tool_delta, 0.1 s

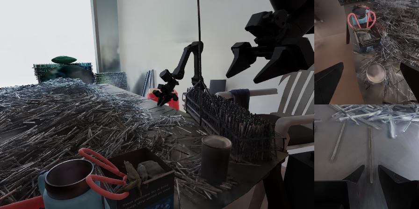R 17 319 1149, -48 72 -51, -72 0 69, 20. L 194 50 419, -72 66 -20, -27 0 96, 86. Camera 332, 0 27 96, 100 0 0

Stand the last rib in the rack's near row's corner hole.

R500500500500500500499 L500500500
